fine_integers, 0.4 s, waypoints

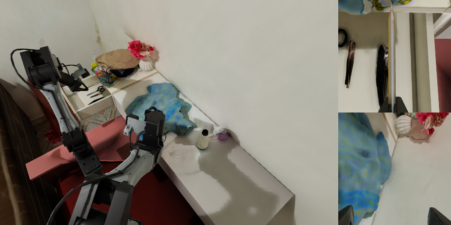R 293 90 304, 46 82 -35, 34 20 92, 59. L 161 577 156, 57 -5 -82, 0 -100 7, 4. Camera 47 -360 935, 38 51 -77, 80 -60 0
29321,8965,30355,8550,22918,16860,5886,16120,57737,15604,29370,316,9195,401

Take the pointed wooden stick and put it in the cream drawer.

29258,8895,30175,8536,22966,16827,5904,15276,62500,10233,29757,1,9299,0
